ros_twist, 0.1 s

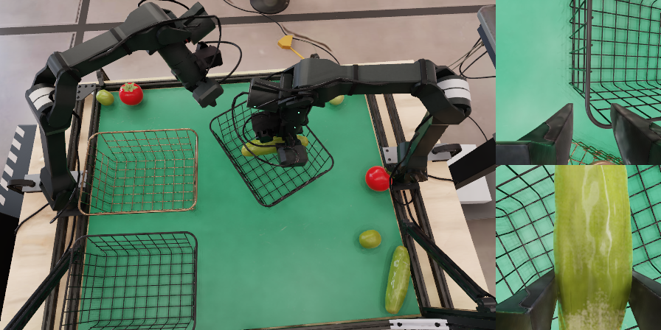R 62 -111 149, -3 14 -99, 100 7 -2, 43. L 184 57 175, -23 -38 -90, -80 -44 39, 25. Camera -278 -10 867, 37 -2 -93, -8 -100 -1

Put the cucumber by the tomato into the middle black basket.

right_twist: {linear: {x: 0.017, y: 0.012, z: -0.086}, angular: {x: -0.05, y: -0.04, z: -0.19}}
right_gripper: {position: 0.000}
left_twist: {linear: {x: 0.000, y: 0.000, z: 0.000}, angular: {x: 0.00, y: 0.00, z: 0.00}}
left_gripper: {position: 0.024}
